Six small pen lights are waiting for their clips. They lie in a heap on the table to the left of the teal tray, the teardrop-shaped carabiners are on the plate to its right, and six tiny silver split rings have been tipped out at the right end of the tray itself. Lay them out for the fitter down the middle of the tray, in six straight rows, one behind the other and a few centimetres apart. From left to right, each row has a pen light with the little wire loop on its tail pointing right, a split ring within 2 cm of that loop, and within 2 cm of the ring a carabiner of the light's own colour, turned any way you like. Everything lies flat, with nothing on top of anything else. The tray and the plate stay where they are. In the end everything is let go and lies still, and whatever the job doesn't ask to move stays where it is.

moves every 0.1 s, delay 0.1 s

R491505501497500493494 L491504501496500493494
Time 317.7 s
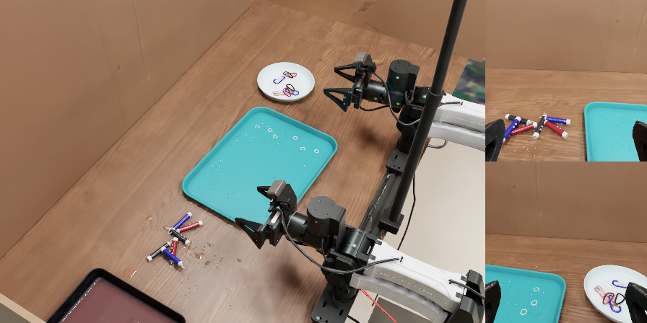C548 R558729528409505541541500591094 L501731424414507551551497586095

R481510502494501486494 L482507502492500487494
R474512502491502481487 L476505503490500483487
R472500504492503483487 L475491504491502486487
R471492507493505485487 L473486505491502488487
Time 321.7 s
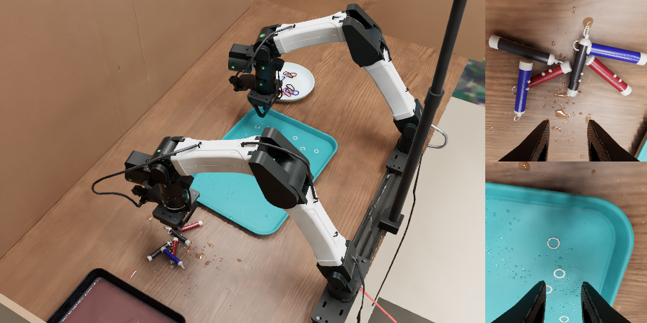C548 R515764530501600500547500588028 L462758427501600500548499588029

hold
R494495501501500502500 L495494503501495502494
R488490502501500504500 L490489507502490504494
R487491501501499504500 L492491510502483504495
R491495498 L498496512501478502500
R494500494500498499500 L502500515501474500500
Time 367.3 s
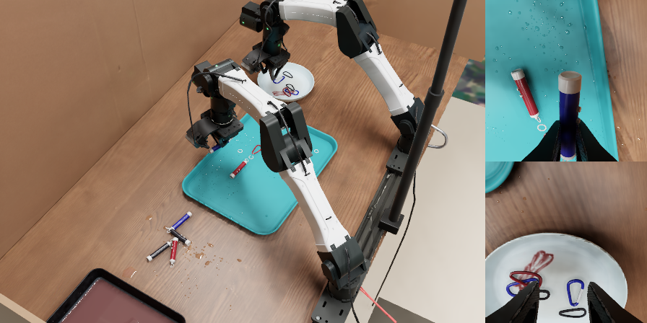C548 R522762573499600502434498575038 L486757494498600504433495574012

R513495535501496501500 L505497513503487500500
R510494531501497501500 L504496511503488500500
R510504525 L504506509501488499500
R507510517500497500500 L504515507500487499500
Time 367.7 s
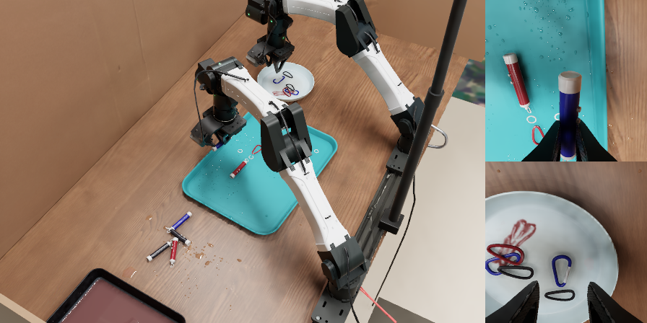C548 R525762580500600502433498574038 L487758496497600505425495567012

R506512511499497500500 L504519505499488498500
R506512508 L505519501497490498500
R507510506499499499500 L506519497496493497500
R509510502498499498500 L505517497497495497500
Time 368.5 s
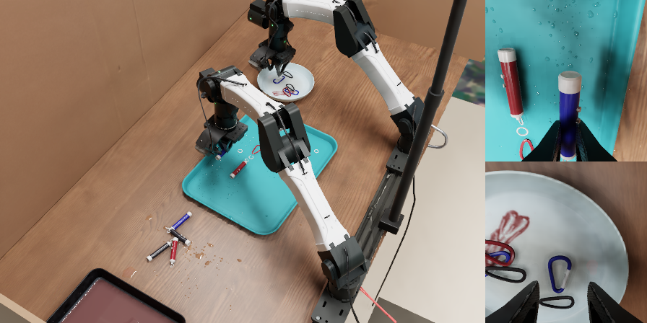C548 R526767581501600501431500572038 L488767496500600501418500557012

R507507503 L504511498498497498500
R507507502 L504507499
R507504503 L503504499
R506501504 L503502500
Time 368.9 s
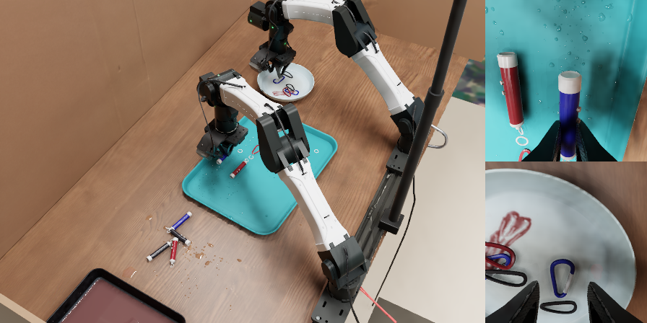C548 R526769581501600500430501572038 L488770496501600499417502555012

R505500504 L503501500
R505500504 L503501500
R505500504 L503501500
R505501503 L502500501
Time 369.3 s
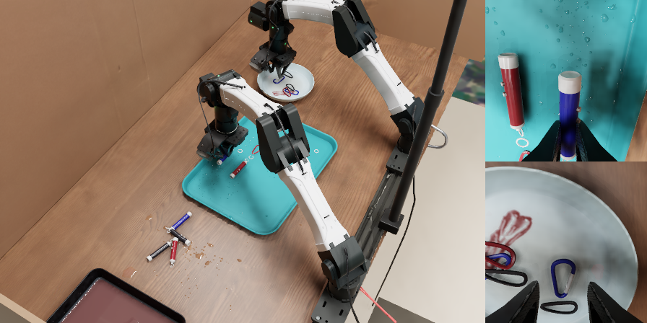C548 R527769581502600500430501572038 L488770495502600498416502555012

R503500502 L502499501
L502499501
R498498499
R498498499
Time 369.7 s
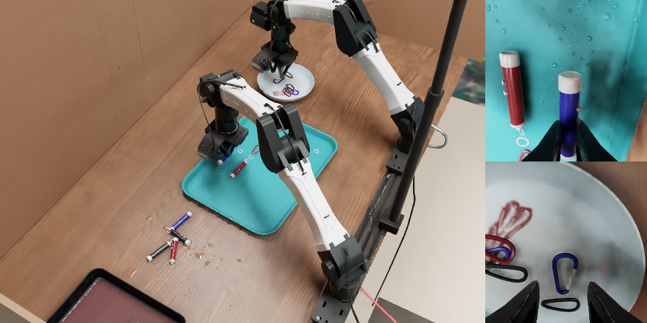C548 R528769582502600500430502572038 L489770496502600499416502554012

R498498500
R499498500
R499498500
R499498500
R499498500
R499498500
R499498500
R499498500
R499498500
R499498501
hold
R499498501
R499498501
R499498501
hold
R500504502 L501502499501500501500
R501511503 L503504499502500502500
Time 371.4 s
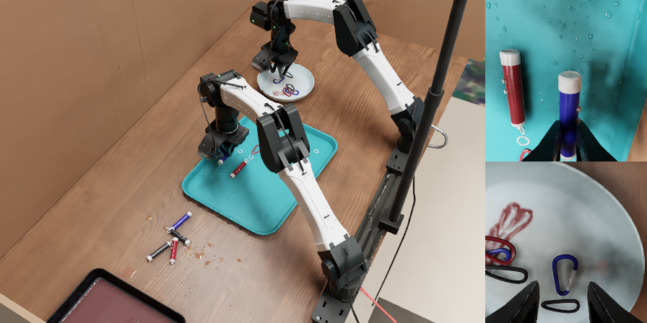C548 R528769582501600499430501572038 L489771496502600498416503554012

R502513502 L503505498
R506515498498500497500 L501495500502500502500
R507514497498500497500 L500495501
R506515498498500497500 L500498501
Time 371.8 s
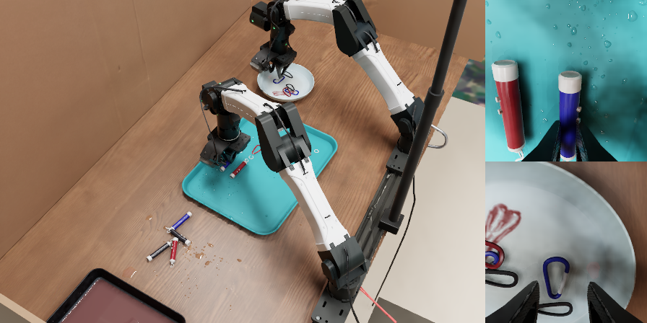C548 R527770583499600501430499572038 L490776494503600498416503554012

R507516497498500497500 L500501501
R507516497498500497500 L500502500500500501500
R508518497497500496500 L500502500
R507519497497500497500 L500502500
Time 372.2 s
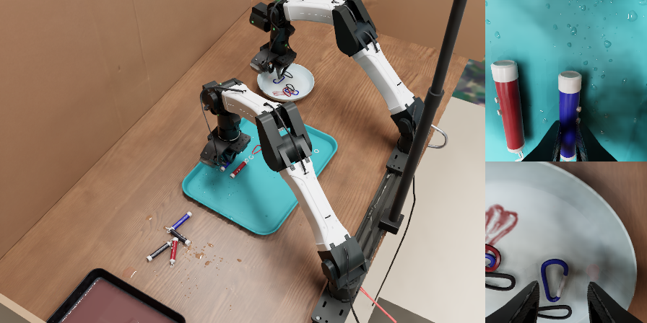C548 R527771583499600501430498572038 L490776494502600498416502554012

R507520497498500497500 L500502500
R508520496497500496500 L500502500
R509518495497500496500
R508516496497500496500 L500502500
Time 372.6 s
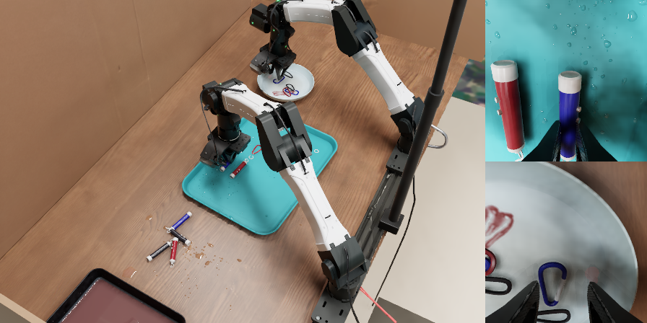C548 R526772583498600502430498572038 L490776494502600498416502554012

R508516496497500496500 L500502500
R508515496497500496500
R508516496497500496500
R507515496497500496500
R507513497498500497500
R504507499
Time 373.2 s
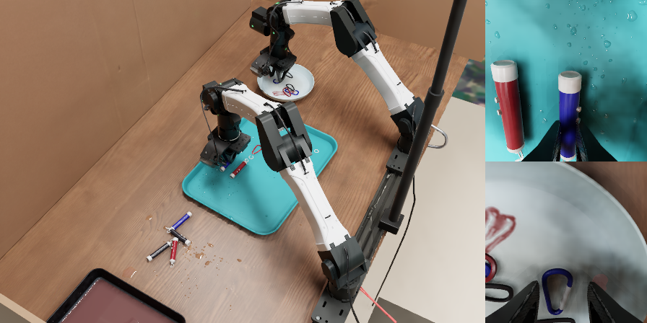C548 R527776582501600500430501572038 L490776494502600498416502554012

R504503500
R504503500
R504503500499500499494 L500502500500500500514
R503503500499500499494 L500502500500500500510
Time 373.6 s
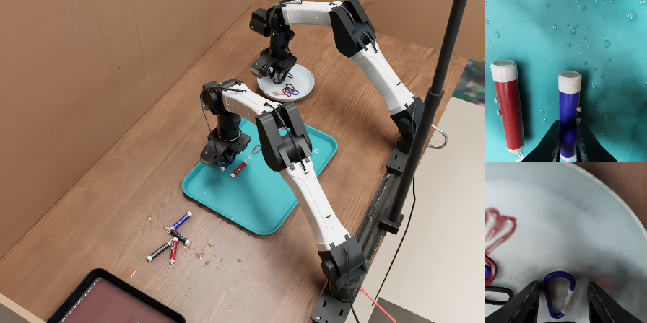C548 R528776582501600500430501571035 L490776494502600499416502554016

R503503500500500499487 L500501500500500500505
R502503501500500499487
R501503501500500500488
R501503502500500500493
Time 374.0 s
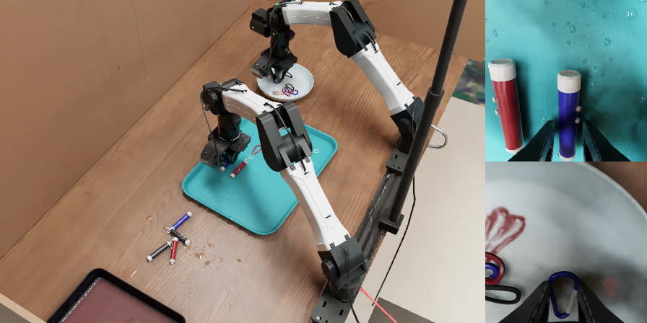C548 R528776582502600499430502571022 L490776495502600499416502555022

R501503502500501500494
R501503501500501500494
R501503501500501500504
R500498502501500501500
R500494502
R499491503502501502500
R499490503502501502500
R498487504503501502500
R498484504503501503500
R497481505504501503500
R497479505504500504500
R497480505504501504500
R497480505504501504500
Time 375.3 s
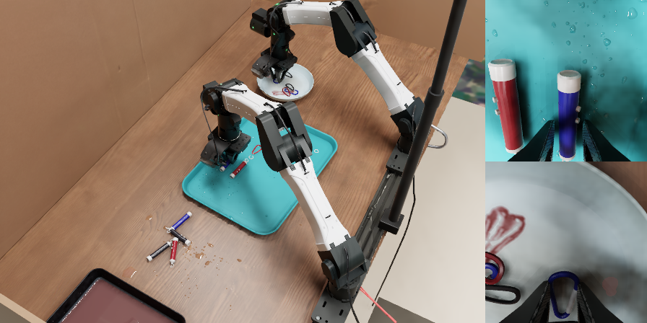C548 R528775582501600500430501571022 L490776495502600499416502554022

R497480504504500503500
R497480504503500503500
R497480504503500503500
R497480504504500503500
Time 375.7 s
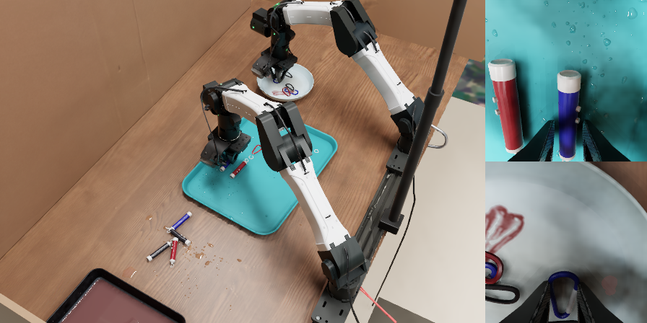C548 R528775582501600500430501571022 L490776495502600499416502554022

R496481504504500503500
R496485502503500502500
R497493501
hold
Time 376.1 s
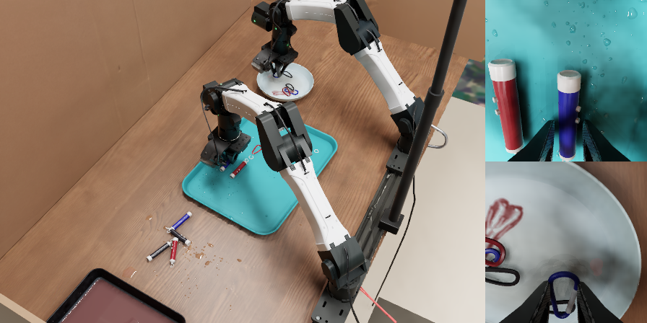C548 R528770583498600503430497572022 L490776495502600499416502554022

R498501500
R498501500
R498501500
R498501500
R498501500
R498501500
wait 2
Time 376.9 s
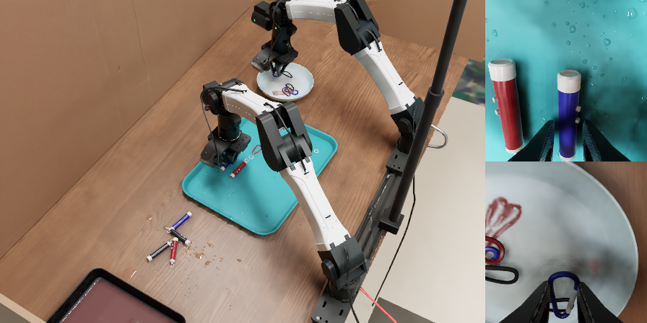C548 R527770584498600504430496572022 L490776495502600499416502554022

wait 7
R494482501502500503500 L497478505503500502500
R489462501505499506500 L493454510506500504500
R486463491504499506500 L491443508507500505500
R485469479503498504500 L489439507508501505500
R483476465502497503500 L486452492506502504507
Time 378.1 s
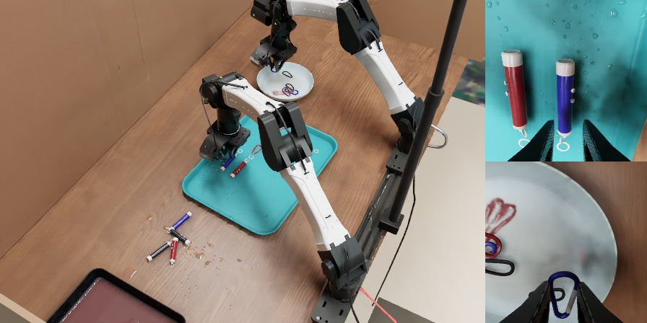C548 R524764583495600506430492571022 L490768495501600499416502555022

R483483457500497502500 L479460484506503505507
R490489461 L479468482506504504500
R490492463 L474475474504503504500
R490493461499501501500 L474480468503504503500
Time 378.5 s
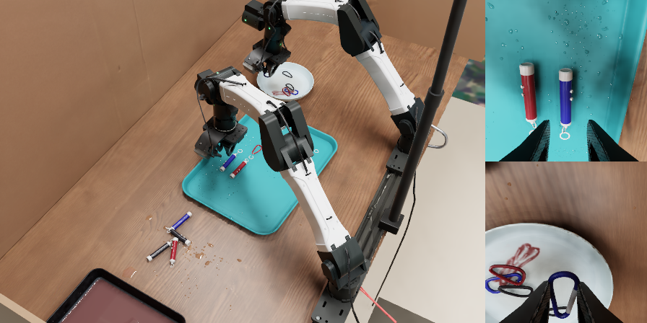C548 R519762571494600506427492568022 L486763489500600501417499556028

R489492457 L474481464503505503500
R487491455500500501500 L472479463503505504500
R488491455500500501500 L471478464504505504500
R488491457500500501500 L472479464504506504500
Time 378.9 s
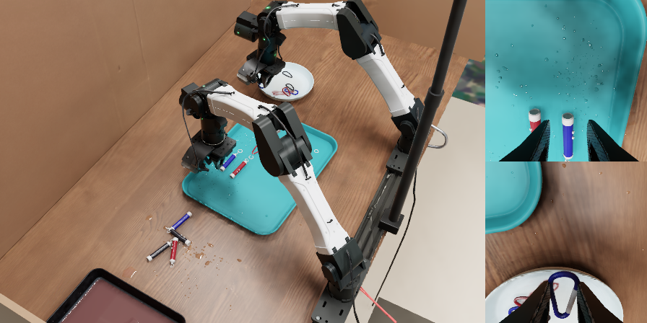C548 R514762559495600505426493567022 L479764478500600500418500557028

R489492457499500501500 L472480463503506504500
R490492457 L473481463503506504500
R491492457499501501500 L473481464503506505500
R495492470 L481480476503506504500
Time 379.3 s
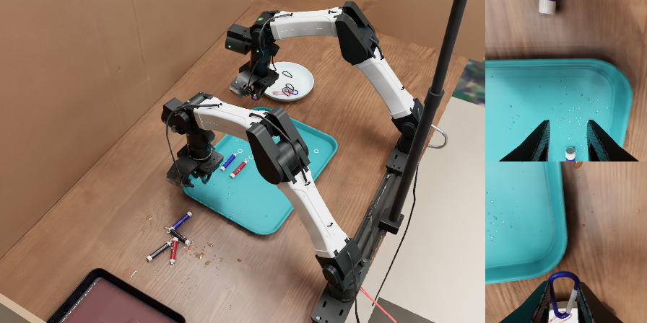C548 R508762544495600504424494565022 L470763464500600501420500559028

R496494470499501500500 L480480476502506504500
R495496467 L478481472502506504500
R492498460499500499500 L475481465502505504500
R494498468 L480481472502504504500
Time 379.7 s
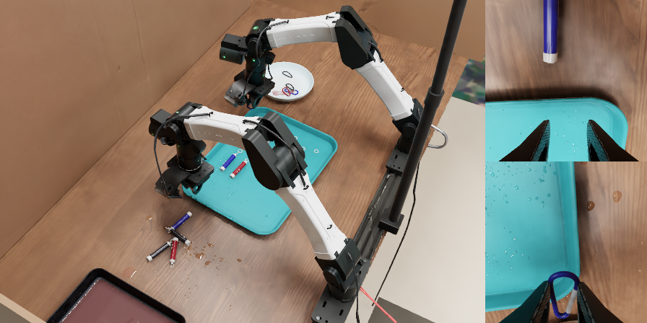C548 R505762534495600503424494564022 L465763455500600500422500562028

R494500470499500499500 L479480473503504505500
R493502471499501498500 L478480471502505505500
R491505467498501498500 L476480466502506505500
R493508473 L479481473502504505500
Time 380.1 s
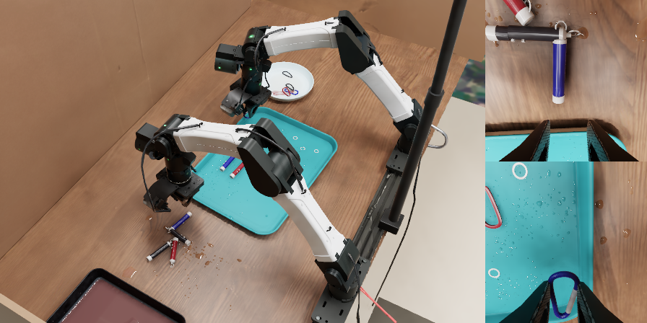C548 R502761524494600503423494564022 L459763446500600500423500564028

R496510476498500497500 L479483472502505504500
R497508478498500497500 L479485471501505504500
R495506477 L476487466501506504500
R496506480 L479487473501504504500
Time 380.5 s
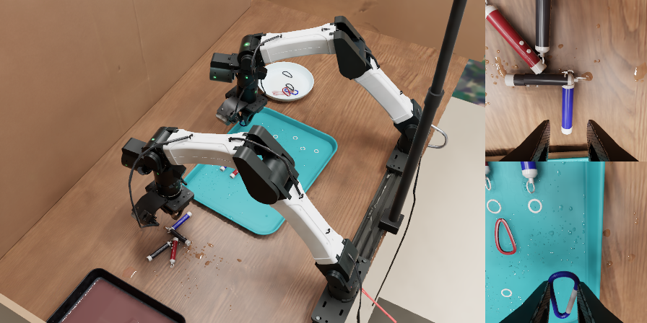C548 R500762518495600502422495563022 L454763436500600500424500565028

R497510482499499498500 L478490472501505503500
R499513485499499497500 L476493473501506502500
R499513488499499497500 L477494478501506502500
R501520490499499497500 L483503481500505501500
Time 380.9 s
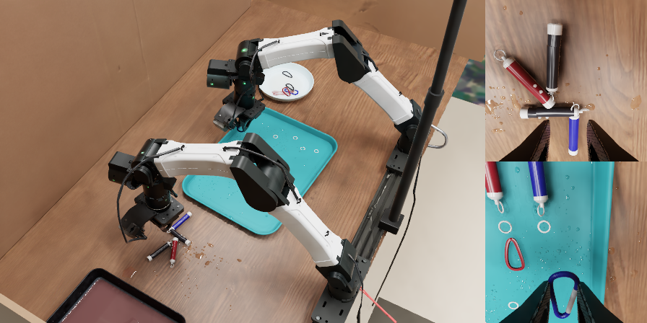C548 R498763513496600502421496562022 L448762427498600501426498567028

R504525494499499497500 L490508488500505500500
R507528495499499496500 L493509492500504499500
R512532495498499493500 L493509492500503499500
R512527495498499494500 L494508492
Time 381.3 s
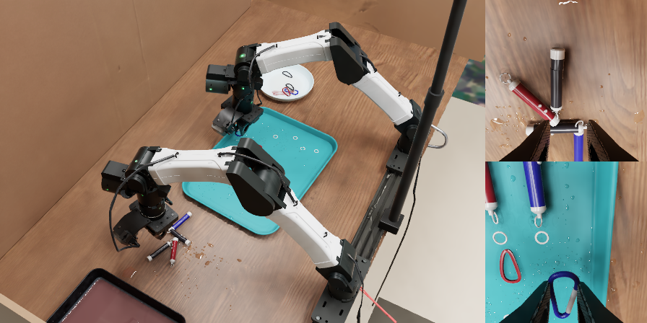C548 R498767513495600502421495562022 L448764425499600500428499570028

R512524494499498494500 L496508494
R512522494499498494500 L498508495500502499500
R512521495499498494500 L501510495
R512523495499498494500 L501510495
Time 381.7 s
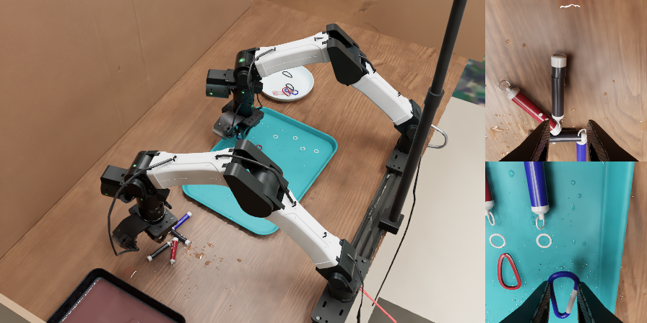C548 R498769513497600502421496562022 L448766424500600500429499570028

R513524494498498494500 L501512495499502498500
R513523494498498494500 L502511494499502497500
R512521495499498494500 L500508495
R511518495499498495500 L499507495
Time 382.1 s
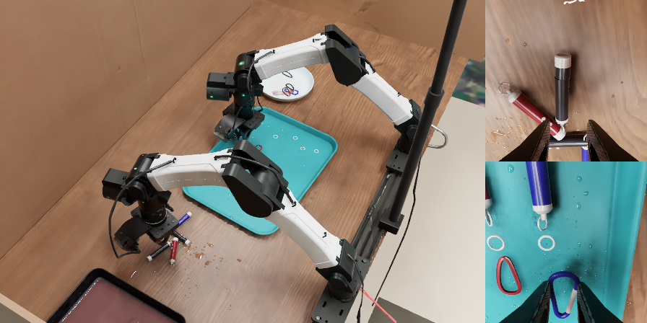C548 R499772513498600502421497562022 L449768424501600500430501571028

R510516495499498495500 L499506495
R510515495499498495500 L498505495
R510515495499498496500 L498504495
R510515495499498496500 L498504496
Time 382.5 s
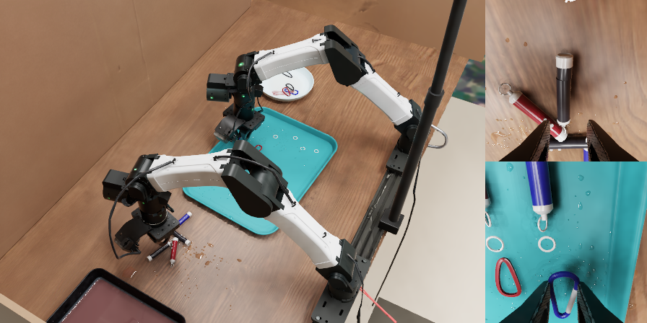C548 R500773513499600502421498562022 L449769423502600500430501572028

R508512495499498496500 L498503496
R504507496499498498500 L497500497
R502503498 L497498499
R502501499 L497497500
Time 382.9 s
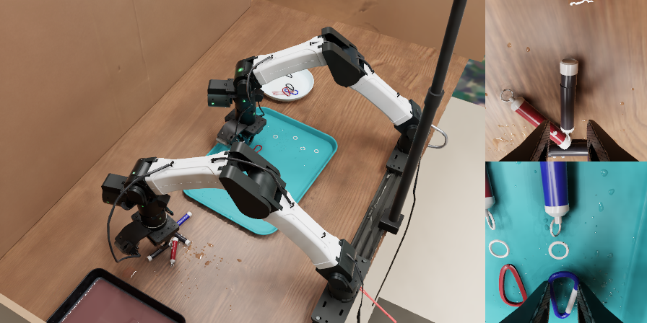C548 R502776512502600501420501560022 L449771422503600499431503572028

L497497501
L496497501
L497497501
L498498501
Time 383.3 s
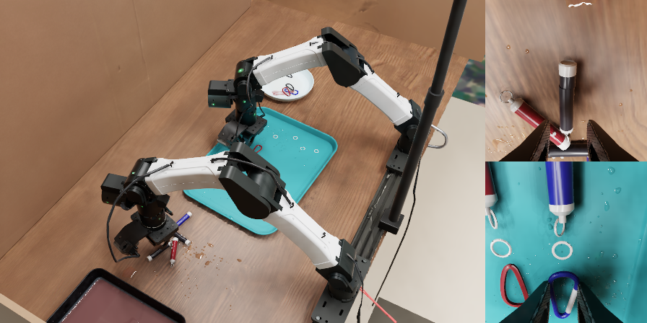C548 R502776512502600501420501560022 L448770422502600500431502572028

hold
hold
hold
R500499499499500500514 L501499500501501502500
R500499499499500500511 L501498499501502504500
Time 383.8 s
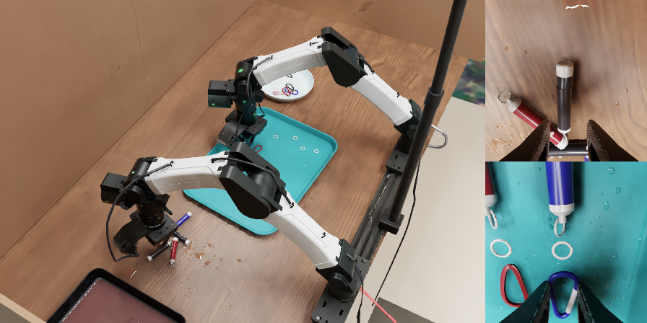C548 R502776512502600501420501560026 L448770423502600500431501572028

R495484500500500503506 L503503499
R491470501500501505500 L506503498
R486456501500501508500 L504501499500500501500
R482454502501501510500 L504499498
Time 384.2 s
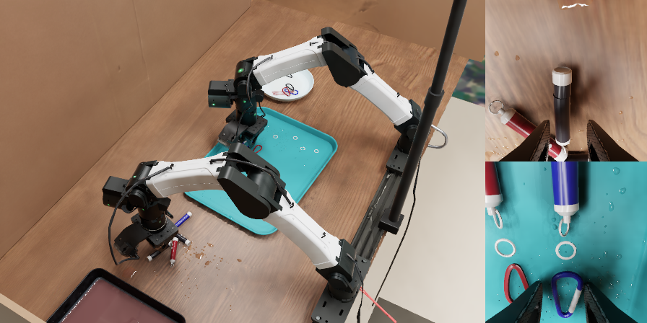C548 R503775511504600500420503560033 L448773423501600500432500573028

R486449505501505510500 L504506498500500499500
R495445507501509508500 L506515498
R508451513501515508495 L507514498
R516459519501520510495 L509512497499500496500
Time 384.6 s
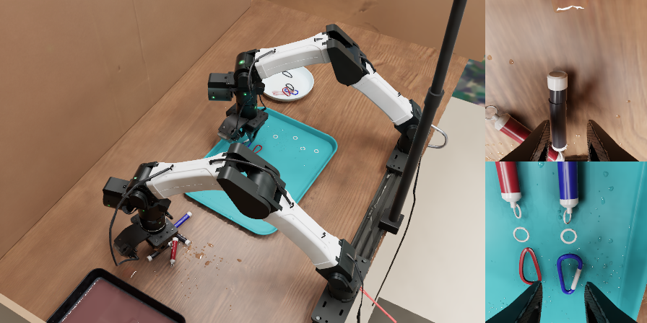C548 R503767511502600500422501562031 L448775423499600500432499573028

R517469519501518507500 L507508497499500497500
R523479524501519505500 L506507498
R528486525501520504500 L505505498
R529486523501518503500 L506505498
